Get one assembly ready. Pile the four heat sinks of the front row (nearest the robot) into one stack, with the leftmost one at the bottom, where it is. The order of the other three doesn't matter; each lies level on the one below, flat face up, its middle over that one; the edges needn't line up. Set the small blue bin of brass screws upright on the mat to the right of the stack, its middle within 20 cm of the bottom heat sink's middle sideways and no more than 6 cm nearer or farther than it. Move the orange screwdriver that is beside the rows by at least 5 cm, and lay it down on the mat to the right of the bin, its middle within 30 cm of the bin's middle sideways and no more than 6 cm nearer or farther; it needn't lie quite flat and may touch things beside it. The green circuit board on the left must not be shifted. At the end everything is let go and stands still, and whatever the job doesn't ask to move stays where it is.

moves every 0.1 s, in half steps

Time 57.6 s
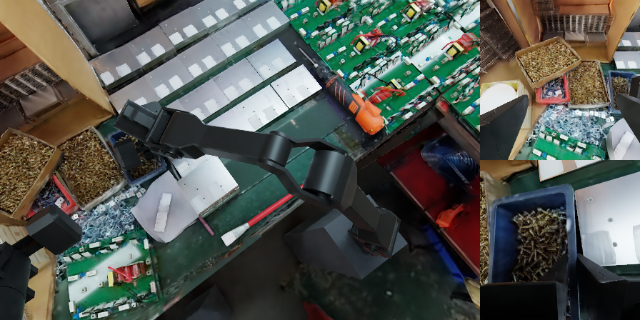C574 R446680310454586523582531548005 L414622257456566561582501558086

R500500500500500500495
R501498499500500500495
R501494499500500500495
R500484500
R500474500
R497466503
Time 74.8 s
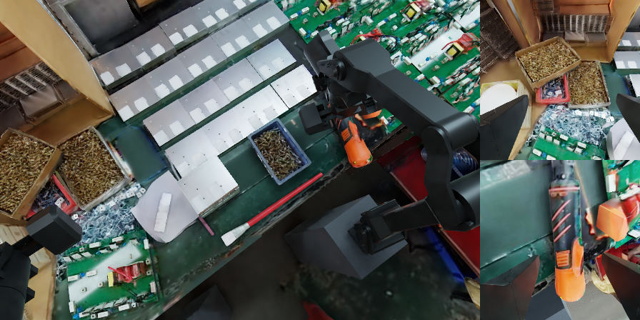C574 R561669322532594507591467526061 L414622257456566561582501558086

hold
hold
hold
hold
hold
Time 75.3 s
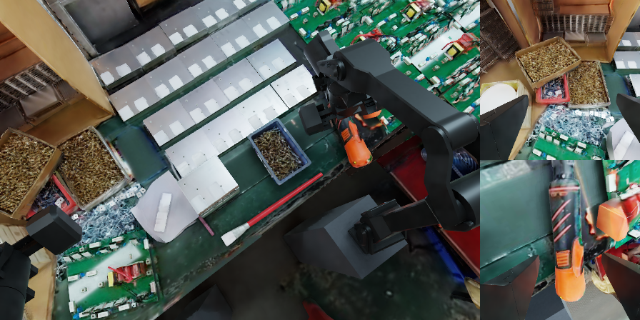C574 R561669322532594507591467526061 L414622257456566561582501558086

hold
hold
hold
hold
hold
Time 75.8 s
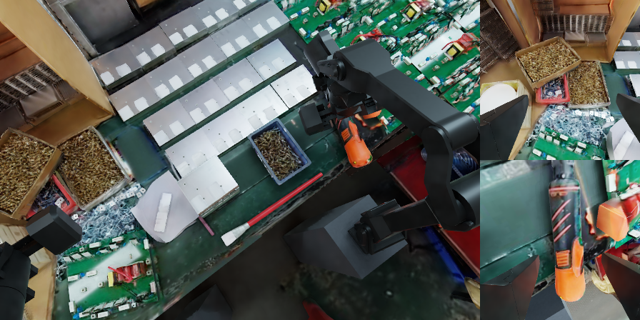C574 R561669322532594507591467526061 L414622257456566561582501558086

done
